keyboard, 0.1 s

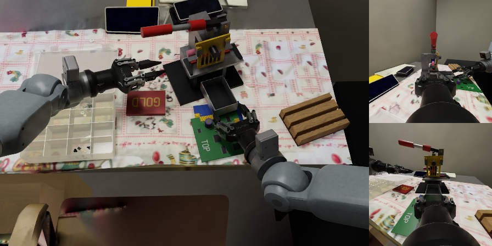R 109 839 497, -34 36 87, 93 0 36, 68. L -65 764 573, 91 17 39, 39 0 -92, 30. Camera 876, 0 88 47, 100 0 0

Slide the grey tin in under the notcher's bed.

R> a3 f1 w9 x42
